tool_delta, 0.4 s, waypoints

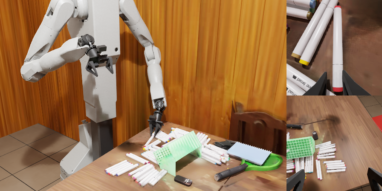R -198 398 1427, 49 63 -61, -79 2 -61, 89. L 64 896 1698, -24 72 -64, -94 0 35, 22. Base. Head 8 66. Camera 920, 0 34 94, 100 0 0

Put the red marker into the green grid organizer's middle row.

R500500500500500500500 L499500505500501500501 B500500500
